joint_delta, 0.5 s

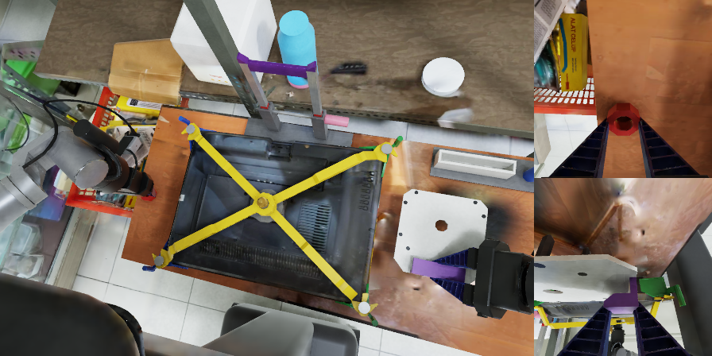R joints 1 -79 24 -83 -130 64 -27, 213 -342 124, 3 62 -78, -100 5 0, 28. L joints -22 58 -37 -92 56 72 58, 287 342 15, 0 0 -100, 4 -100 0, 37. Camera 179 -173 854, 22 23 -95, 18 -96 -20

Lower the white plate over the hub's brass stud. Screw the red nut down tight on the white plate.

R551351438243480406660472 L500500500500500500500463
